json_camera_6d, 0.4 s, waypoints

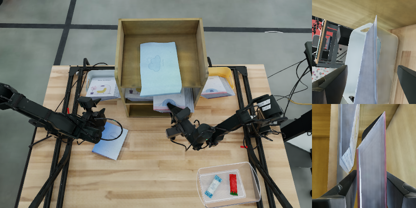R 56 11 894, -61 -75 27, 3 -36 -93, 26. L -257 5 990, 39 -60 70, 18 79 59, 55. Camera 1029, -1 -41 -91
{"right": {"position": [0.056, 0.011, 0.894], "rotation": [-0.793, 0.559, -0.241, 0.030, -0.358, -0.933], "gripper": 0.026}, "left": {"position": [-0.257, 0.005, 0.990], "rotation": [0.905, 0.102, -0.414, 0.179, 0.790, 0.587], "gripper": 0.055}}

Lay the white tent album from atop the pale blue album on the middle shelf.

{"right": {"position": [0.059, 0.006, 0.908], "rotation": [-0.799, 0.552, -0.238, 0.031, -0.358, -0.933], "gripper": 0.000}, "left": {"position": [-0.257, 0.005, 0.989], "rotation": [0.905, 0.103, -0.413, 0.179, 0.789, 0.588], "gripper": 0.055}}
